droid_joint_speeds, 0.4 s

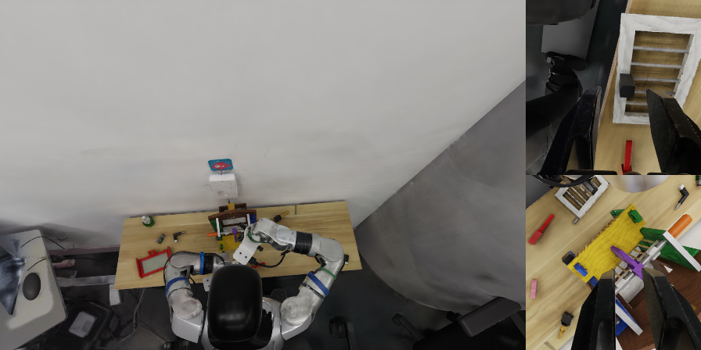R joints -91 -54 63 -25 12 17 68, 233 7 267, 2 42 -91, 48 79 38, 17. L joints -63 32 -86 -10 86 -73 -46, 140 72 39, 7 2 -100, 97 25 7, 29. Camera 30 -40 1205, 43 -2 -90, -1 -100 2

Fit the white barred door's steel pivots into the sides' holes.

[0.00, 0.00, 0.00, 0.00, 0.00, 0.00, 0.00, 0.79, 0.03, -0.04, -0.07, 0.10, 0.24, 0.08, 0.20, 0.65]
